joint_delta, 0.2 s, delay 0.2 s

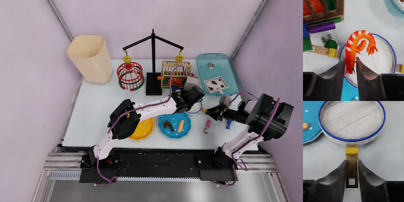R joints -34 104 46 -48 -73 -108, 276 -299 56, 47 84 -26, 87 -49 0, 17. L joints -63 130 107 -22 -35 -32, 337 -168 122, 79 -27 -56, -30 -95 4, 16. Camera -123 9 849, 51 3 -86, 1 -100 -3

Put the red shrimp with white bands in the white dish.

R500500500500500500483 L490537546460472473484
